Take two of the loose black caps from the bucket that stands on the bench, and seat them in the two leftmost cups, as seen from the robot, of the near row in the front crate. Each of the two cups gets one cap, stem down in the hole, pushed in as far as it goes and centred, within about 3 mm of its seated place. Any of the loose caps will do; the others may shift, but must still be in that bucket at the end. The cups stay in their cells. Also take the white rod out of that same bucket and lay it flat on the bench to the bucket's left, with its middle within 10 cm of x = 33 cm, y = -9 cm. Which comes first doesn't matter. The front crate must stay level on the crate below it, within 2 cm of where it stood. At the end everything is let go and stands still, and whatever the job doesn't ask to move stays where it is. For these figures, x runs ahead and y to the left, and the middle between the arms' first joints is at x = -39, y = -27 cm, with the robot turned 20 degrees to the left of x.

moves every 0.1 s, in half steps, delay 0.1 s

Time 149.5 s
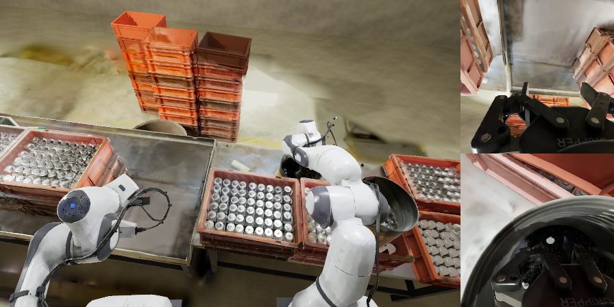C552 R610758399519588457409499458035e588651318 L416694344499587549400499499088e429652193

R507526503
R505524504
R506520506
R505516509
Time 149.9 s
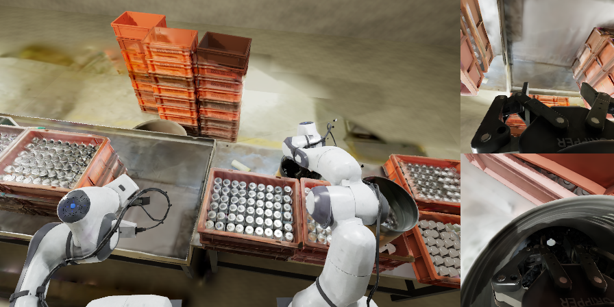C552 R611760398519588457409499458035e588651318 L416694344499587549400499499088e429652193

R503514510
R503514510
R503514510
R503512510
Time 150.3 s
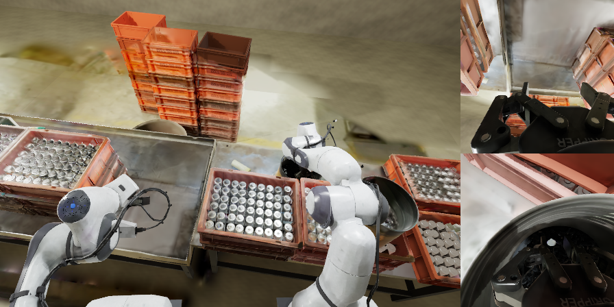C552 R611761398519588457409499459035e588651319 L416694344499587549400499499088e429652193

R505506509
R505502509
R504496507
R503496505
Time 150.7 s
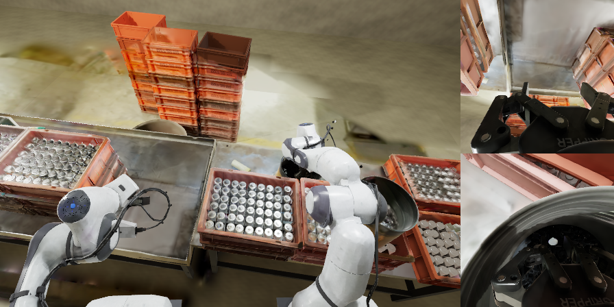C552 R611762399519588457409500459035e588652319 L416694344499587549400499499088e429652193

hold
hold
R498498497
R499498494
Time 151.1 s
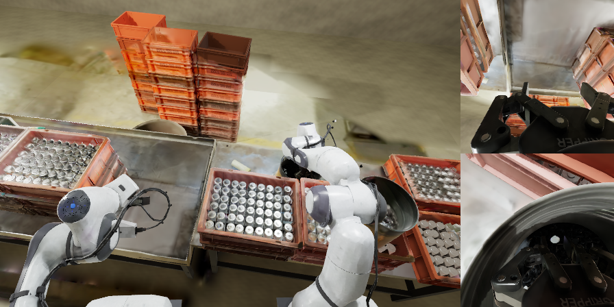C552 R611762399519588457409500460035e588652320 L416694344499587549400499499088e429652193

R499498494
R498498497
hold
hold
hold
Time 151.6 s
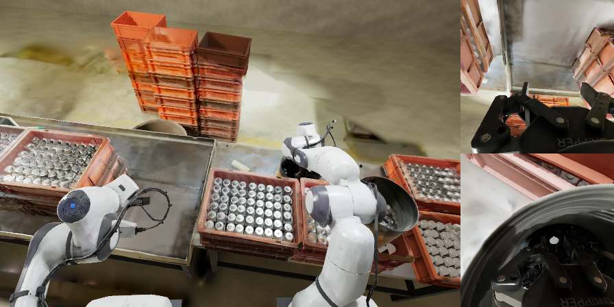C552 R611762399519588457409500459035e588652320 L416694344499587549400499499088e429652193

hold
hold
R503500501500500500466
R501502502500500500466
R501502502500500500466
